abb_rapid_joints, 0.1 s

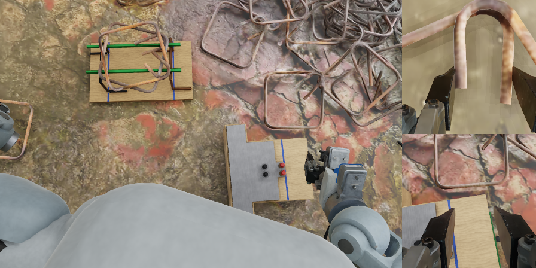R joints -67 14 -20 136 77 -16 45, 309 -209 266, 55 15 -82, 26 -96 0, 34. L joints 51 -19 54 -66 -152 -24 -14, 173 724 20, 18 54 -82, 95 -32 0, 46. Camera 108 20 1174, 18 6 -98, 31 -95 0
T_ROB_R: MoveAbsJ [-66.6,13.6,-19.6,135.8,76.6,-16.1,44.7], vmax, fine, tool0;
T_ROB_R: g_MoveTo 33.6;
T_ROB_L: MoveAbsJ [51.2,-19.0,54.1,-66.0,-151.7,-24.0,-14.2], vmax, fine, tool0;
T_ROB_L: g_MoveTo 45.8;

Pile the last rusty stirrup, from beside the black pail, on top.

T_ROB_R: g_MoveTo 34.6;
T_ROB_L: MoveAbsJ [50.5,-11.1,53.8,-75.6,-151.3,-25.6,-16.5], vmax, fine, tool0;
T_ROB_L: g_MoveTo 1.4;
